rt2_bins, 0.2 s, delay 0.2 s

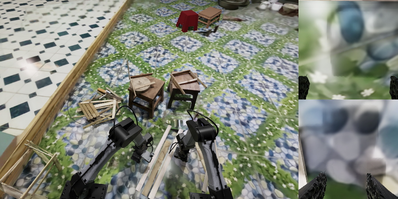R 292 -224 -252, -2 -1 -100, -36 -93 1, 46. L 280 77 -230, 1 0 -100, -92 40 0, 89. Camera -87 15 843, 65 2 -76, 8 -100 3

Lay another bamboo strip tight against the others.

0 128 105 128 128 130 129 123 128 128 128 128 128 128 13
